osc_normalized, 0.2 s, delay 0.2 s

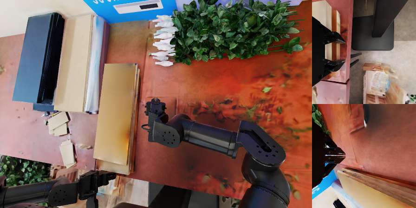R 424 43 97, 50 27 -82, 3 94 33, 3. L 34 311 15, 4 0 -100, -1 100 0, 54. Camera 303 -204 875, 13 30 -95, 4 -95 -29

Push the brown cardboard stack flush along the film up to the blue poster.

[-0.034, -0.086, 0.071, 0.000, 0.000, 0.000, 0.93, 0.317, 0.000, 0.002, -0.011, -0.004, -0.002, -0.02]
